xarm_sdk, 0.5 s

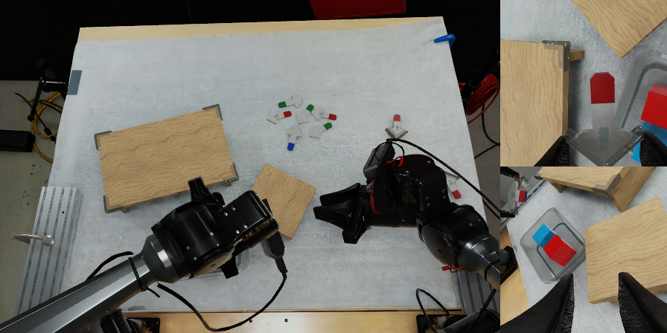R 210 -65 137, 17 85 -49, 73 -45 -52, 29. L 189 119 158, 44 7 -89, -83 -33 -44, 44. Camera 18 48 837, 36 2 -93, -1 -100 -2
right.set_servo_cartesian([209.8, -65.4, 137.0, -133.6, -44.5, 22.2])
right.set_gripper_position(246)
left.set_servo_cartesian([188.6, 119.4, 157.8, -153.9, -5.1, -70.7])
left.set_gripper_position(373)

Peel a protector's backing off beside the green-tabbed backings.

right.set_servo_cartesian([216.4, -26.9, 143.9, -141.2, -64.1, 43.6])
right.set_gripper_position(247)
left.set_servo_cartesian([188.6, 119.3, 157.8, -154.0, -5.2, -70.7])
left.set_gripper_position(0)
